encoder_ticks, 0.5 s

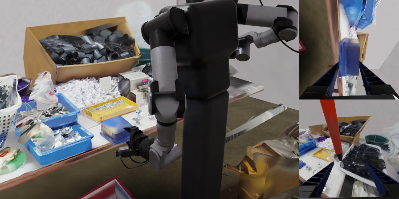R joints 65 -44 -13 -138 4 -17 -47, 245 -316 264, 94 25 -24, 26 -97 -1, 103. L joints 21 26 -43 -58 34 -72 7, 188 232 31, 99 -14 -7, 8 5 100, 62. Camera -890 1245 816, 63 -68 -38, -74 -68 0
2786,1548,1899,480,2094,1858,1514,103,2286,2349,1561,1389,2439,1234,2130,62

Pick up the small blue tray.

2786,1548,1899,480,2094,1858,1514,103,2292,2341,1584,1389,2418,1240,2120,21
